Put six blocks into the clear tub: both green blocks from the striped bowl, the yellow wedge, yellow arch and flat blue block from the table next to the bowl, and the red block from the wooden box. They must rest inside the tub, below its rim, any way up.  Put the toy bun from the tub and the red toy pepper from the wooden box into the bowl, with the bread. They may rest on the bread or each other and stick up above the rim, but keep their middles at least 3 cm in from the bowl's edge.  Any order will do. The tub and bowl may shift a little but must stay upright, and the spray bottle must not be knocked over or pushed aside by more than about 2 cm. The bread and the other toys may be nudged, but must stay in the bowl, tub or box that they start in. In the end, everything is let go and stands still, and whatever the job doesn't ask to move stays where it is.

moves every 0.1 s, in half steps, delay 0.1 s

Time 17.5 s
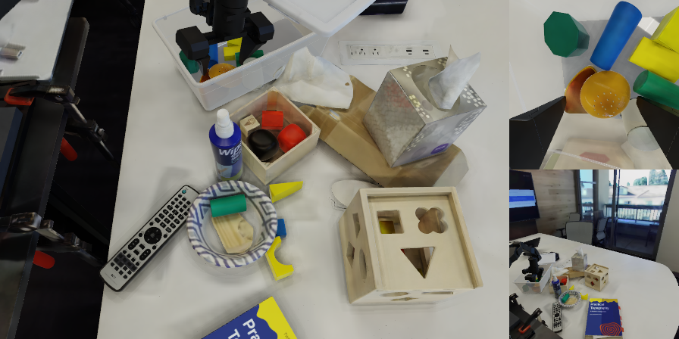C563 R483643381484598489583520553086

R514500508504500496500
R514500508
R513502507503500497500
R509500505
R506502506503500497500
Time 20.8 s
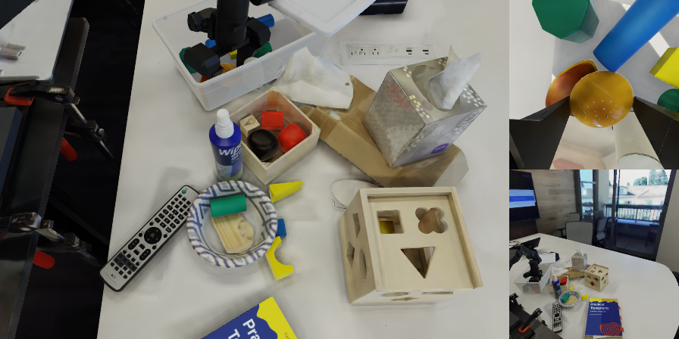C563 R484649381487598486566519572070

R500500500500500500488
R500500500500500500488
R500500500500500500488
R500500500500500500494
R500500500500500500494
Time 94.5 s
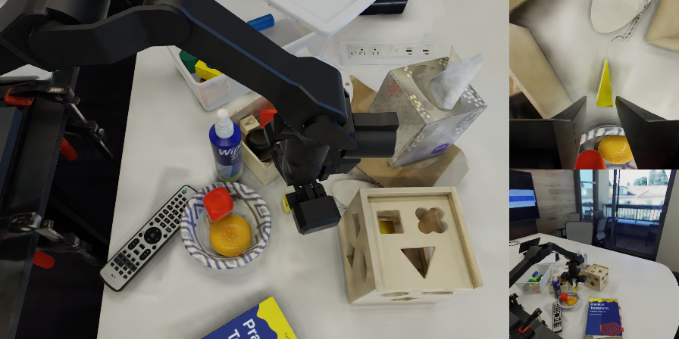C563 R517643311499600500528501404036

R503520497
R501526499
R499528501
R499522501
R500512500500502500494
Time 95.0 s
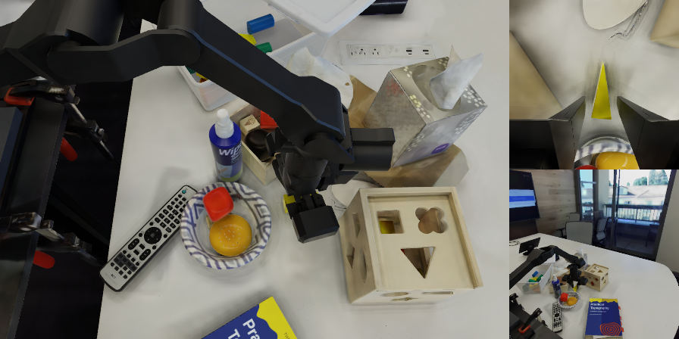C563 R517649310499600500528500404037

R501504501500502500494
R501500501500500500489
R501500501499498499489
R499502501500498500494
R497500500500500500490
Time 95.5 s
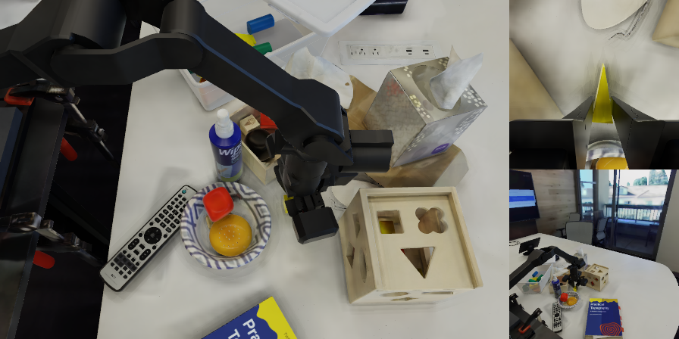C563 R517650310499600500528500404020

R499500501500500500494
R497502500500500500490
R500500500500500500491
R500500500500500500494
R501500501500500500491
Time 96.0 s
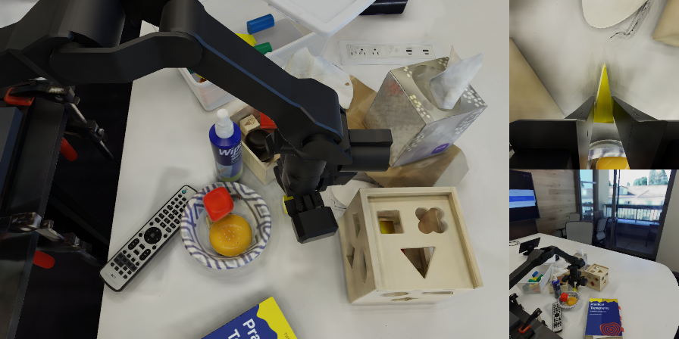C563 R517650310499600500528500404017

R500500500500500500494
R500500500500500500494
R499488499500500500494
R497478500500500500504
R500470500
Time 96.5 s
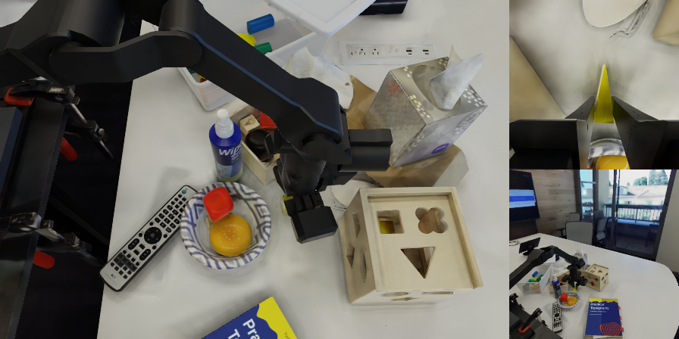C563 R517649310499600500528500404016

R503470500
R501472501
R501468501499498499500
R500466503499496499500
R500468503499494499500
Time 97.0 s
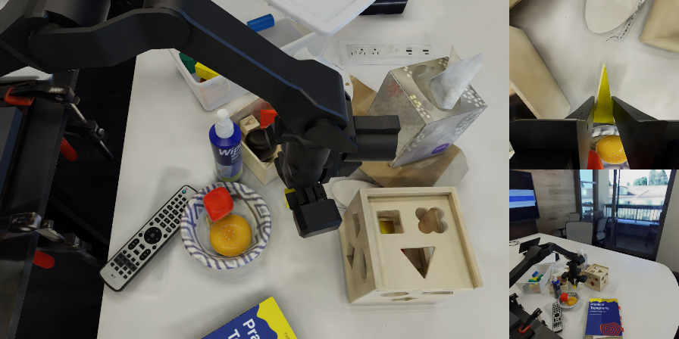C563 R517641310500600500528500404016

R500480500
R497478503497490497500
R494476506494482494500
R496472507493476493500
R500482506496486496500
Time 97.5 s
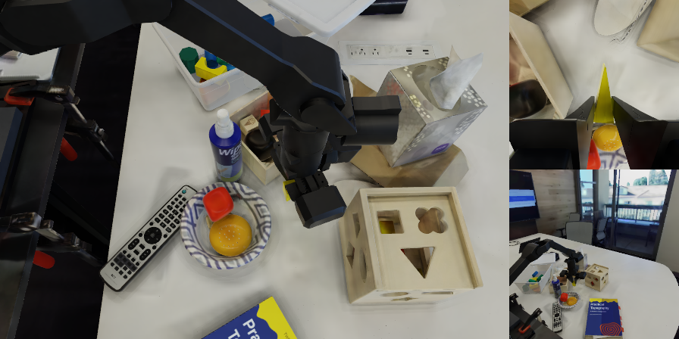C563 R516636311502600497538496407016

R501492501
R503494500
hold
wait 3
R498492517
R481474563501496501500
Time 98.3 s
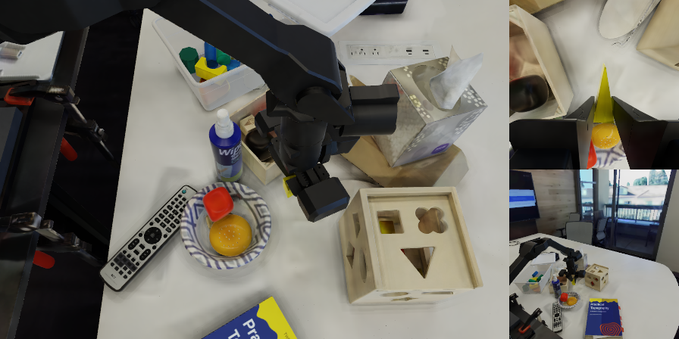C563 R516634312503600496542495409016

R454450620501492501500
R423434661503490503500
R396428675503488503500
R377430659503488503500
R374438634501490501500
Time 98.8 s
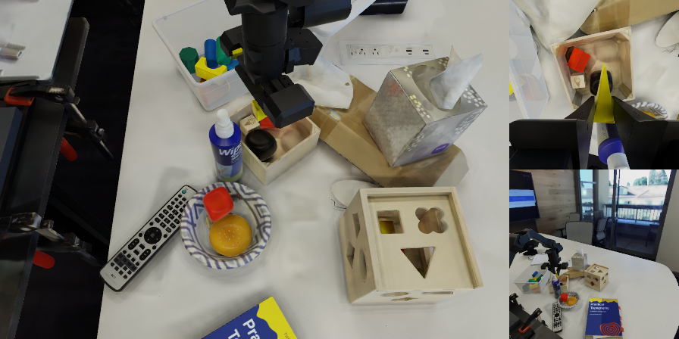C563 R500619344503600497549496413016

R389454596500492503500
R427472552
R469490518
R494500500
hold
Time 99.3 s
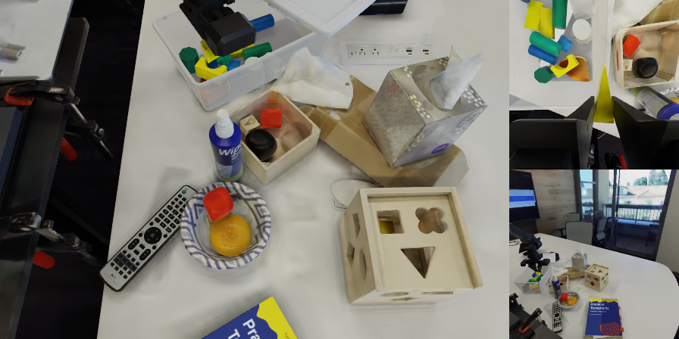C563 R482611362502600497553497415016

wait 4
R499516507
R496556518497498497500
R489600531494496494500
R479624533493496493500
R475614526493498493500
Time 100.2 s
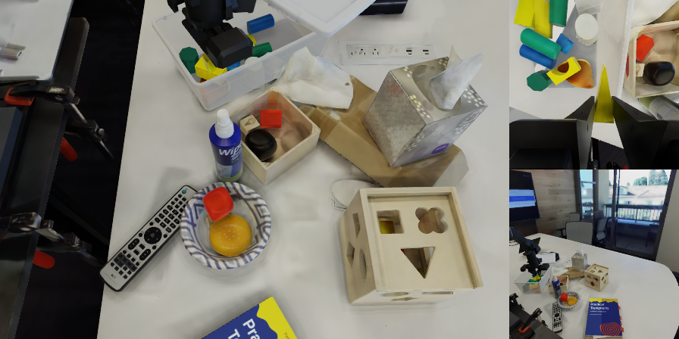C563 R481621365504600496554494416016

R481578517496498493500
R492532506
R499508501
hold
hold
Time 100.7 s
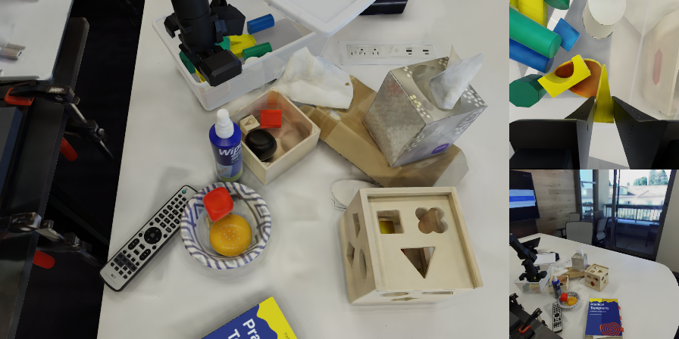C563 R477637368508599493554489417016

hold
R499508501501502499506
R497518503500506497500
R496522501
R497518500
R499510499500500500514
R499504499500500500512
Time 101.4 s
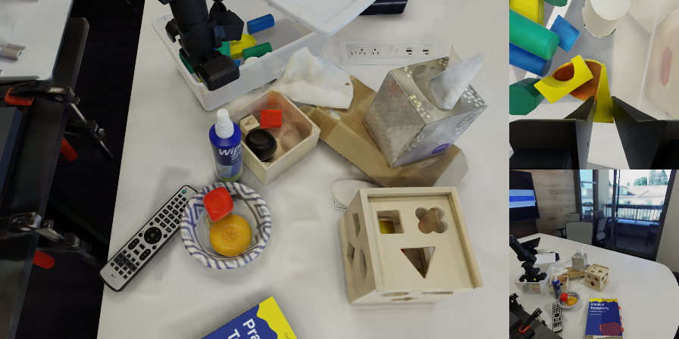C563 R477640369510599492552488415019

R500500500500500500507
hold
hold
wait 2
R499490499
R500476500
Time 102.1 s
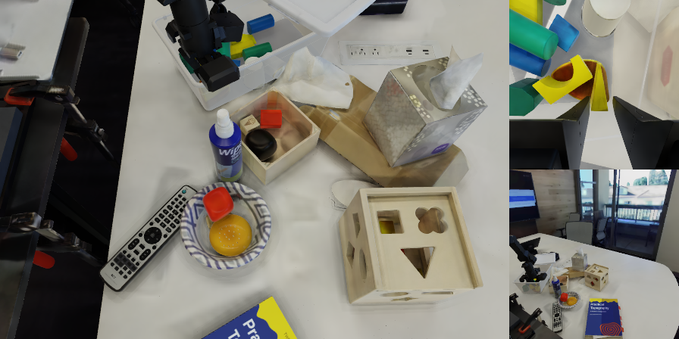C563 R477641369510599492552488415027

R501468501
R501474501
R504476504503488500525
R506474506506478500525
R507472504507476501512
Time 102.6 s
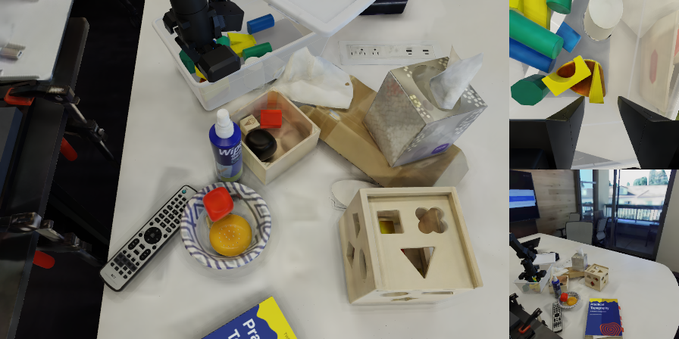C563 R477634369510599493556489418048

R507474507509476503500
R509474505507474504500
R509474508507476501500
R507474504507476501500
R507472507507476501500
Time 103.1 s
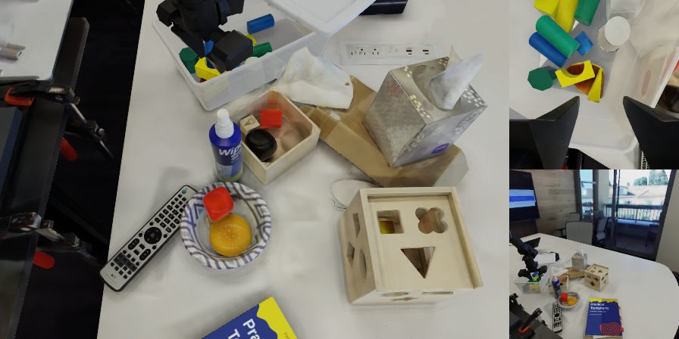C563 R479628371508600502572496431052

R507474507507476501500
R509474508507476501500
R509474508509474503500
R509472508507476501500
R506484503503486500500
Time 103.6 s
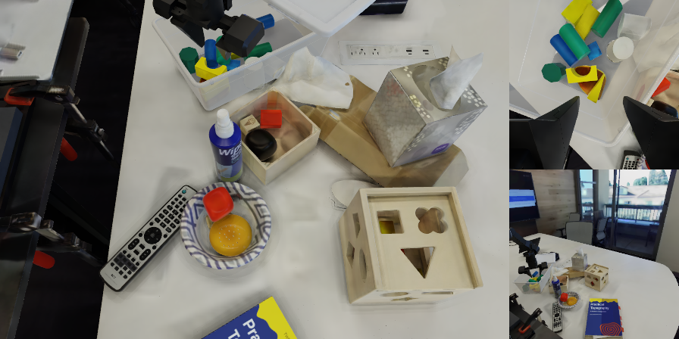C563 R481622372504599510585502448052

R503494503
hold
hold
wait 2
R510490496
R533468477497496500500
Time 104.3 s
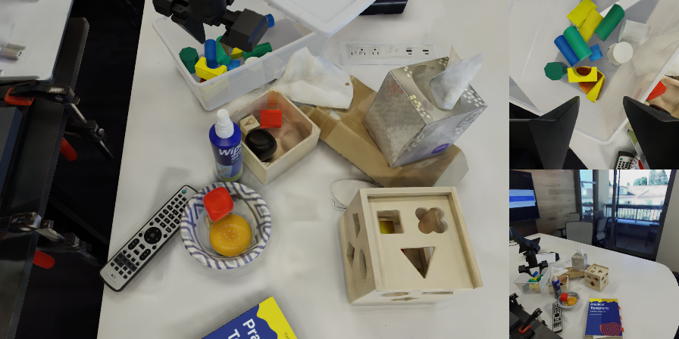C563 R482620373504599511587502451052

R557440455493490502500
R567424439490486502500
R554428438492488503500
R536450454496492501500
R515478478
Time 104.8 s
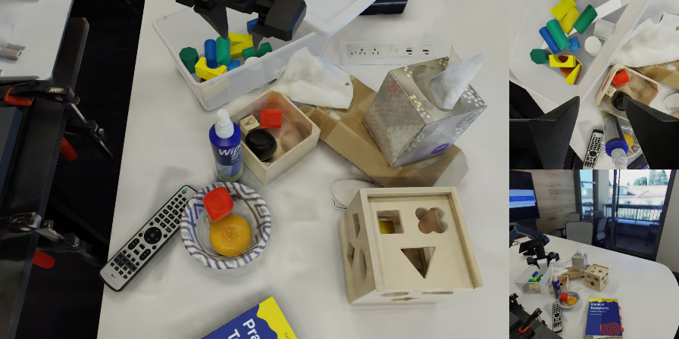C563 R494606361501600506591501459052

R503496497
hold
hold
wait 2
R508516497500502500500
R531556491504506499500
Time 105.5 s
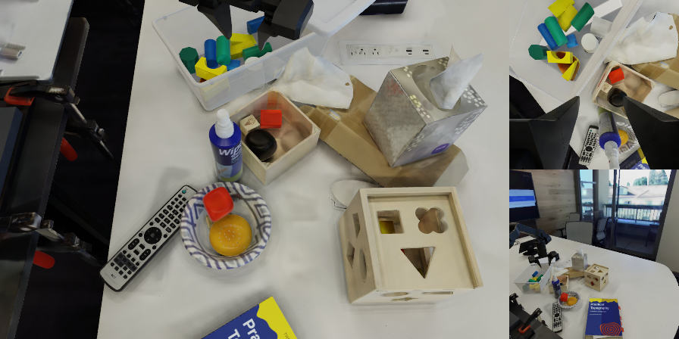C563 R496605359501600506592502460052

R553602482507510498500
R560630472507514498500
R552622472508512497500
R532582478506508497500
R514536491
